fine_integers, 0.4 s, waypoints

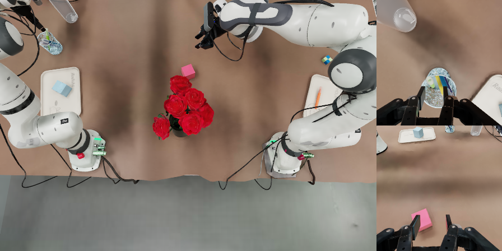R 469 -55 232, -1 64 -77, 100 1 0, 49. L 600 783 163, -1 -1 -100, -72 -70 2, 36. Camera -158 -11 1122, 23 0 -97, 1 -100 0
46910,-5462,23159,-18043,-18273,-6532,4944,59960,78317,16250,28797,-12131,-64,3605

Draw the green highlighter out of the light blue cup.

46904,-5475,23136,-18039,-18288,-6531,4976,61661,78680,12883,28643,-12492,170,3580
